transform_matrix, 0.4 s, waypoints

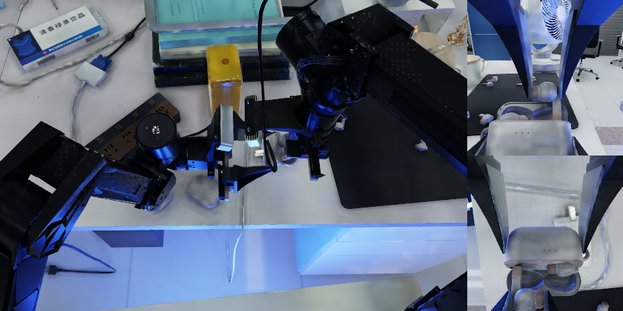R 293 -145 135, 1 13 -99, 100 -9 0, 23. L 307 -109 97, -9 -99 5, -100 9 1, 59. Camera 21 -2 688, 43 -7 -90, -11 -99 3
right matrix: 0.092 0.996 0.015 0.293 0.988 -0.093 0.127 -0.145 0.128 0.003 -0.992 0.135; gripper: 0.023
left matrix: 0.016 -0.996 -0.092 0.307 0.045 0.093 -0.995 -0.109 0.999 0.012 0.047 0.097; gripper: 0.059

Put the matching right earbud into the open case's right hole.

right matrix: 0.084 0.996 0.012 0.287 0.989 -0.085 0.118 -0.141 0.119 0.002 -0.993 0.127; gripper: 0.017
left matrix: 0.018 -0.996 -0.086 0.307 0.042 0.086 -0.995 -0.109 0.999 0.014 0.044 0.097; gripper: 0.019
